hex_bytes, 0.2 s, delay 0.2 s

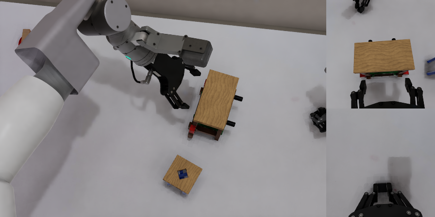R 365 973 334, -27 86 43, 84 0 54, 17. L 56 860 352, 61 77 -20, -32 1 -95, 72. Camera 993, 0 94 34, 100 0 0

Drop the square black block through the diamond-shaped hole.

87273777085680B76BFFF8048007FB80080080000F
